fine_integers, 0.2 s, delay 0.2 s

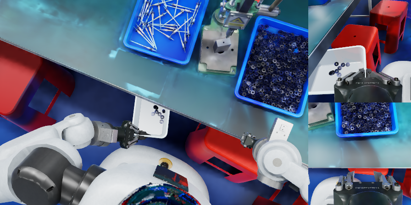R 292 -199 110, 24 1 -97, 3 -100 0, 51. L 187 103 -73, 32 -64 -70, -94 -31 -14, 3. Camera 92 39 1241, 16 7 -99, 42 -91 0
29173,-19920,10985,-31134,-513,-3774,5091,18675,10273,-7327,20768,-15955,9934,322

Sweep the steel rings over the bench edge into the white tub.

29173,-19920,10985,-31134,-513,-3774,5102,17308,19496,-7152,24548,-11914,11178,0
